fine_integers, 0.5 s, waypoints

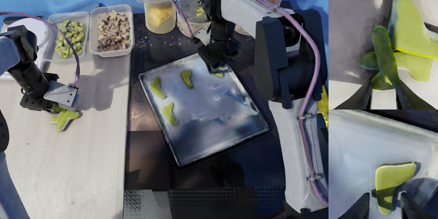R 470 -196 5, -2 0 -100, 47 -88 -1, 32. L 418 278 14, -2 0 -100, -95 32 2, 24. Camera -3 -3 688, 47 -3 -88, -15 -99 -5
46968,-19595,486,-30420,-7607,249,3209,41765,27834,1365,18253,-25363,-208,2402

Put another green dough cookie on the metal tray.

46438,-21746,5912,-29646,-10296,163,3314,40008,23470,5400,16157,-26841,-155,1362
